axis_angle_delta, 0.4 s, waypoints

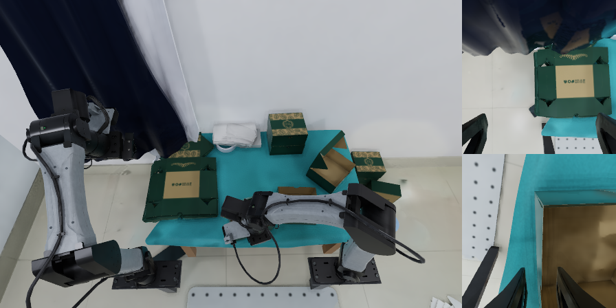R 117 -33 52, 8 0 -100, 96 27 7, 30. L 276 356 318, 45 -2 -89, 0 -100 2, 98. Camera -131 30 903, 55 1 -84, -2 -100 -2

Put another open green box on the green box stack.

right position: -0.1 0.1 -1.2; rotation: -0.14 0.98 0.13 4.5; gripper: 0.0
left position: 0.0 0.0 0.0; rotation: 0.38 -0.61 -0.69 0.1
